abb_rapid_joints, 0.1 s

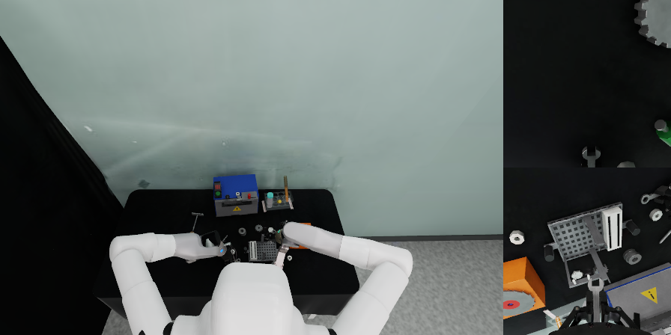R joints 94 46 -106 -111 -25 -7 57, 436 -87 155, 37 21 -90, 9 96 26, 8. L joints -85 39 118 -95 119 -35 19, 391 92 13, 6 -33 -94, 98 20 -1, 8. Camera -103 12 1194, 69 0 -73, 3 -100 2
T_ROB_R: MoveAbsJ [94.3,45.9,-105.8,-111.1,-25.2,-7.3,56.5], vmax, fine, tool0;
T_ROB_R: g_MoveTo 8.3;
T_ROB_L: MoveAbsJ [-85.1,39.0,117.7,-94.8,119.2,-35.0,19.0], vmax, fine, tool0;
T_ROB_L: g_MoveTo 8.4;

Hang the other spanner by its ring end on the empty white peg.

T_ROB_R: MoveAbsJ [89.3,46.3,-111.4,-110.6,-35.9,-4.8,50.0], vmax, fine, tool0;
T_ROB_R: g_MoveTo 0.0;
T_ROB_L: MoveAbsJ [-85.2,38.9,117.5,-94.7,119.3,-35.1,18.8], vmax, fine, tool0;
T_ROB_L: g_MoveTo 23.4;
